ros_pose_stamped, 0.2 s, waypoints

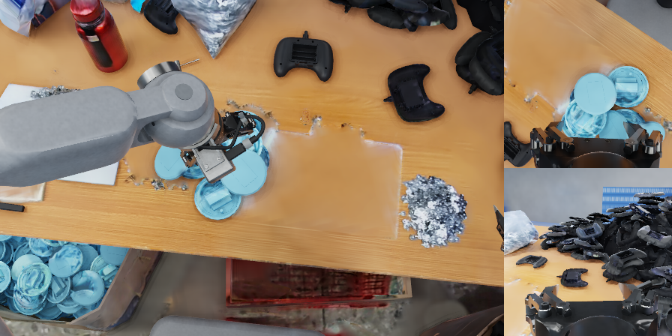R 416 -447 169, 89 36 -29, 38 -92 1, 88. L 473 48 132, 19 -15 -97, -55 80 -24, 88. Camera 113 -35 1142, 31 3 -95, 11 -99 0
right_pose: {position: {x: 0.4156, y: -0.4466, z: 0.1689}, orientation: {x: -0.788, y: -0.158, z: -0.584, w: 0.113}}
right_gripper: {position: 0.0878}
left_pose: {position: {x: 0.4726, y: 0.0482, z: 0.1315}, orientation: {x: -0.299, y: 0.946, z: -0.102, w: 0.069}}
left_gripper: {position: 0.0878}

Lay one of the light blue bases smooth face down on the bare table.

left_pose: {position: {x: 0.4738, y: 0.0446, z: 0.1076}, orientation: {x: -0.295, y: 0.946, z: -0.112, w: 0.079}}
